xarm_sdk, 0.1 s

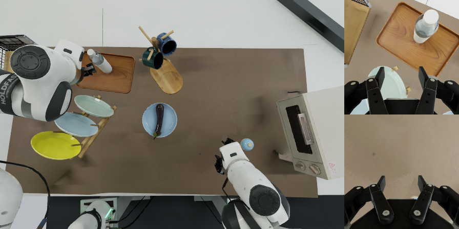R 372 -221 143, 24 1 -97, 89 -40 22, 68. L 679 361 232, 26 22 -94, 43 -90 -9, 63. Camera 444 -6 866, 12 0 -99, 0 -100 0
right.set_servo_cartesian([371.7, -221.0, 142.8, 167.2, -5.9, 67.4])
right.set_gripper_position(657)
left.set_servo_cartesian([679.3, 360.7, 231.7, -174.2, -19.2, 23.6])
left.set_gripper_position(612)

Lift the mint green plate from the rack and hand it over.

right.set_servo_cartesian([368.8, -191.3, 169.1, 162.2, -6.5, 71.4])
right.set_gripper_position(663)
left.set_servo_cartesian([660.8, 359.1, 239.8, -171.8, -15.8, 28.8])
left.set_gripper_position(550)
